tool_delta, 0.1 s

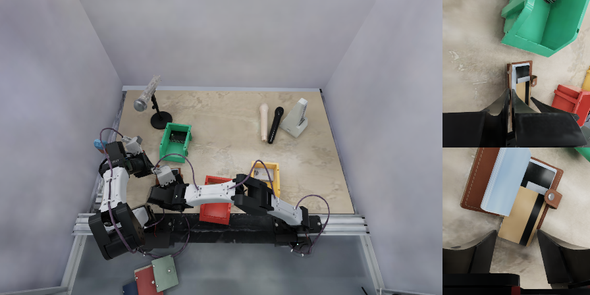R -201 941 296, -32 73 61, 87 -3 49, 69. L -279 885 380, 35 77 53, 87 -48 11, 2. Camera 962, 1 87 48, 100 -1 0

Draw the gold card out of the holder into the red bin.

R503499498501500500501 L496500501500498499498
